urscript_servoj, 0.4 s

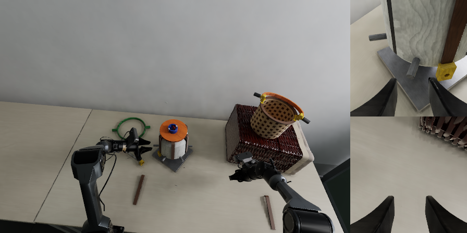R joints -2 87 -42 14 34 -31, 295 -280 96, 31 14 -94, 31 -95 -3, 32. L joints 10 124 -65 97 -63 -42, 424 186 95, 35 -84 -42, -92 -39 1, 33. Camera -111 36 962, 66 2 -75, 6 -100 3
servoj([-0.0316, 1.5129, -0.7417, 0.2394, 0.5913, -0.5468]) # right
rq_move(173) # right
servoj([0.1738, 2.1556, -1.1374, 1.6846, -1.1003, -0.7298]) # left
rq_move(170) # left

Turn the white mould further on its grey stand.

servoj([-0.3552, 1.6647, -0.8994, -0.0313, 0.9498, -0.4472]) # right
rq_move(172) # right
rq_move(169) # left
